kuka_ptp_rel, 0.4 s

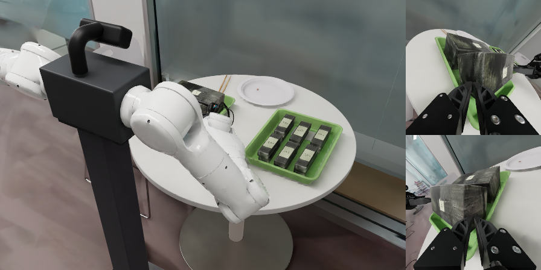R joints -74 -54 46 -101 64 25 -9, 478 11 89, 61 63 -47, 48 -77 -41, 0. L joints 51 -23 -20 -76 -82 8 -36, 491 257 93, 56 -68 -47, -54 -73 41, 0. Camera -537 -608 922, 69 41 -60, 50 -86 -1

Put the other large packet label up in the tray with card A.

R: PTP_REL {A1 -0.77, A2 2.17, A3 0.86, A4 -0.61, A5 0.59, A6 -0.45, A7 1.49}
L: PTP_REL {A1 -0.22, A2 -0.03, A3 -0.01, A4 2.76, A5 0.37, A6 -0.12, A7 -2.71}
